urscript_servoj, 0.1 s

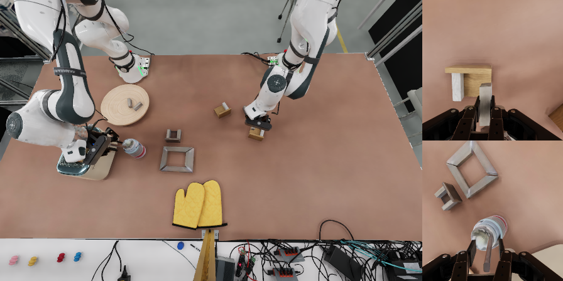R joints 35 20 -35 -106 28 112 -66, 578 -420 199, -15 24 -96, 80 -54 -25, 40. L joints -60 11 26 -139 -9 149 -8, 413 262 83, 0 -1 -100, -31 -95 1, 18. Camera 828 28 931, -35 -1 -94, 0 100 -1
servoj([0.6185, 0.3515, -0.6147, -1.8504, 0.4835, 1.9486, -1.1530]) # right
rq_move(140) # right
servoj([-1.0550, 0.1903, 0.4613, -2.4266, -0.1513, 2.5919, -0.1461]) # left
rq_move(205) # left

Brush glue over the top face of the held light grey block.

servoj([0.6144, 0.3400, -0.6237, -1.8224, 0.4669, 1.9106, -1.1450]) # right
rq_move(131) # right
servoj([-1.0395, 0.2912, 0.4383, -2.4002, -0.2317, 2.6491, -0.0740]) # left
rq_move(254) # left
